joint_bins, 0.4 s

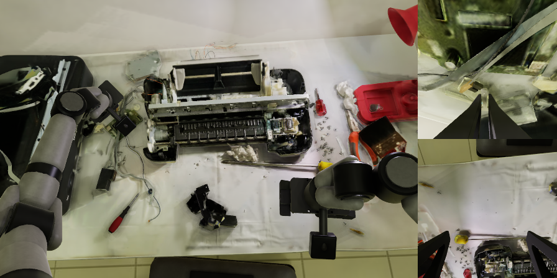R joints -12 79 -18 -141 -28 -49 -84, 296 -180 158, -2 0 -100, -2 100 1, 89. L joints -29 29 -17 -62 -84 -30 -54, 571 352 16, 30 21 -93, -75 65 -9, 8. Camera 153 -30 888, 36 9 -93, 8 -99 -6

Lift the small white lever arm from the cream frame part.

122 129 120 130 125 129 132 245 130 138 125 112 143 130 116 9
